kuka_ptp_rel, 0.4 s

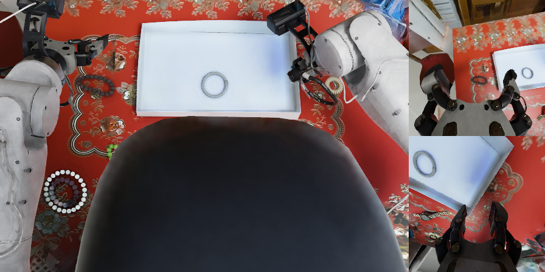R joints -26 -55 30 -76 -31 3 74, 537 -200 87, 26 15 -95, 51 -86 0, 53. L joints 69 -76 -85 -105 73 1 -60, 563 247 198, 82 -11 -56, -15 -99 -1, 120. Camera 93 2 1041, 30 0 -95, 0 -100 0

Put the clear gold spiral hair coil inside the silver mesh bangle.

R: PTP_REL {A1 -2.91, A2 6.18, A3 1.90, A4 2.42, A5 1.27, A6 -3.02, A7 -4.27}
R: GRIP(51.5)
